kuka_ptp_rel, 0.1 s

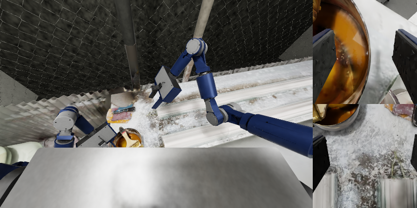R joints -41 106 74 -80 37 120 -60, 444 19 291, -12 48 -87, 97 25 0, 66. L joints -86 -88 118 -141 -40 137 76, 225 245 105, -33 -34 -88, -72 69 0, 45. Torso joints 646. Base. Camera 118 2 720, 58 0 -81, 0 -100 0

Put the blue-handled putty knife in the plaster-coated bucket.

L: PTP_REL {A1 -2.03, A2 -0.50, A3 -0.78, A4 -0.58, A5 -3.05, A6 2.32, A7 -2.90}
L: GRIP(45.9)
SET_base({forward 0.0, left 0.0, turn_left 0.05})
